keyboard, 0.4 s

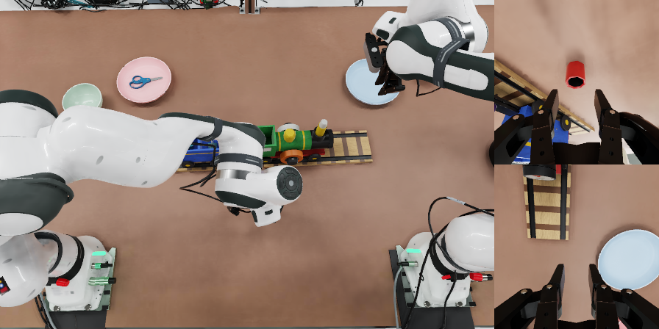R 373 792 542, 1 100 0, -11 0 99, 31. L -47 959 274, -37 91 19, -46 0 -89, 48. Camera 1035, -1 93 36, 100 1 0

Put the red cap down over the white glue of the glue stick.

L> d1 r1
